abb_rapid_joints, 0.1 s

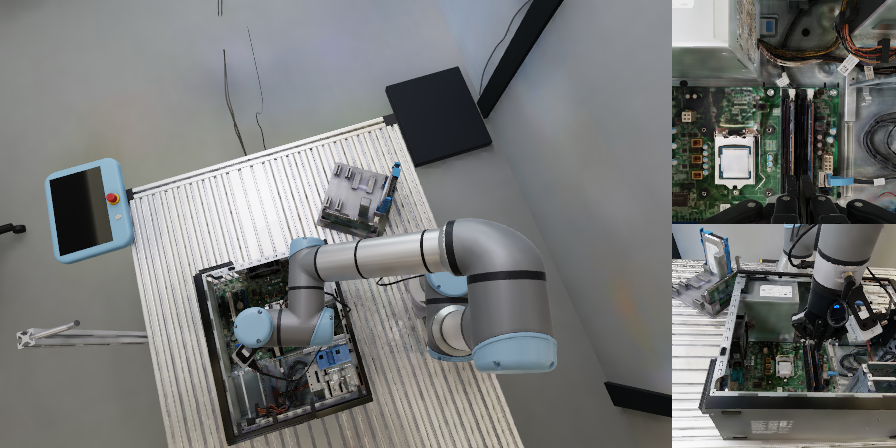R joints 72 -89 121 -122 -89 -16, 464 -6 115, 0 1 -100, 3 100 1, 7. Camera 317 59 1254, -8 -25 -96, -95 31 0
MoveAbsJ [72.1,-88.7,120.6,-122.3,-89.1,-16.4], vmax, fine, tool0;
g_MoveTo 6.7;

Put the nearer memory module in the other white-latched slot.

MoveAbsJ [72.0,-92.4,116.1,-114.2,-89.1,-16.4], vmax, fine, tool0;
g_MoveTo 47.3;
